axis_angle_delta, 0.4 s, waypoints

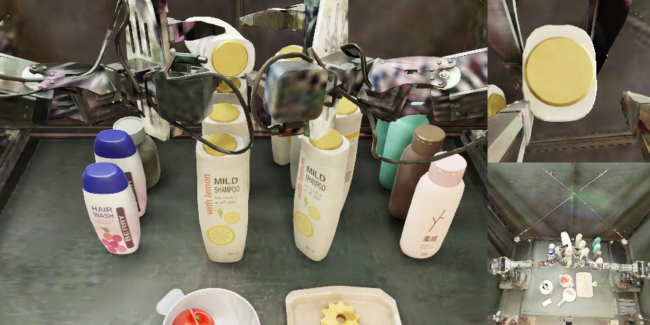R 179 -10 322, 59 80 -12, 21 -1 98, 52. L 209 28 304, 67 -73 -15, 26 3 97, 39. Camera -303 -12 577, 75 2 -66, 1 -100 -1

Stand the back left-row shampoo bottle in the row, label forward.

right position: -3.3 -8.9 -0.6; rotation: 0.31 -0.27 -0.91 7.5; gripper: 5.2
left position: 3.1 2.1 3.9; rotation: -0.11 0.96 0.25 26.5; gripper: 0.0
